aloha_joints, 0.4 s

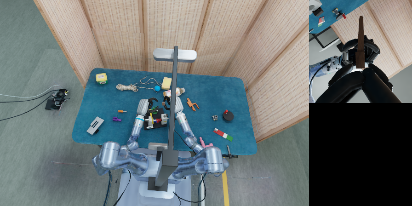R joints 6 -127 52 -92 -118 24 -16, 422 -3 232, 9 94 -34, 81 13 58, 12, tips -28 100 105, -50 111 130, -52 87 95, -55 85 65, -70 83 53. L joints 0 -126 -37 -94 -68 -50 187, 390 40 266, 24 -97 -7, 82 17 55, 29, tips 21 99 116, 44 119 138, 38 76 82, 48 74 63, 62 70 51. Camera -155 32 1297, 47 2 -88, 8 -100 2
[0.008, -2.197, -0.651, -1.644, -1.185, -0.873, 3.260, 0.30, 0.021, 0.099, 0.116, 0.044, 0.119, 0.138, 0.038, 0.076, 0.082, 0.048, 0.074, 0.063, 0.062, 0.070, 0.051, 0.112, -2.214, 0.915, -1.613, -2.056, 0.424, -0.275, 0.13, -0.028, 0.100, 0.105, -0.050, 0.111, 0.130, -0.052, 0.087, 0.095, -0.055, 0.085, 0.065, -0.070, 0.083, 0.053]

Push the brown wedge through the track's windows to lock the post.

[-0.047, -2.200, -0.644, -1.643, -1.251, -0.886, 3.309, 0.36, 0.021, 0.100, 0.116, 0.044, 0.118, 0.138, 0.038, 0.076, 0.082, 0.048, 0.074, 0.063, 0.062, 0.070, 0.051, 0.112, -2.214, 0.915, -1.613, -2.056, 0.424, -0.275, 0.00, -0.028, 0.100, 0.105, -0.050, 0.111, 0.130, -0.052, 0.087, 0.095, -0.055, 0.085, 0.065, -0.070, 0.083, 0.053]
